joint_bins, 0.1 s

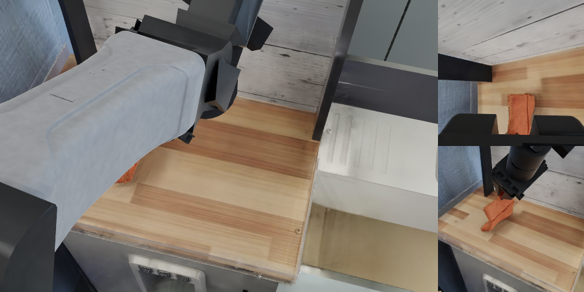R joints -8 82 51 -31 -29 12, 302 53 104, 48 43 -76, -7 -85 -53, 7. Camera -8 -124 610, 50 13 -85, 26 -97 0

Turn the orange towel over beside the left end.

122 132 126 130 124 121 0
